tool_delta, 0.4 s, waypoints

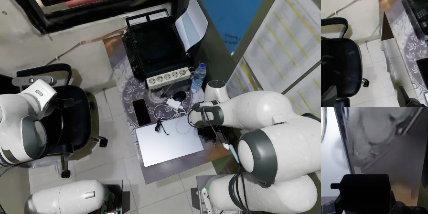R 254 1065 274, 7 93 -37, 97 1 22, 65. L -392 735 320, -3 88 48, 100 0 6, 89. Camera 1135, 0 93 38, 100 0 0

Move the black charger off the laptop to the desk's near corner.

R483550524497503499460
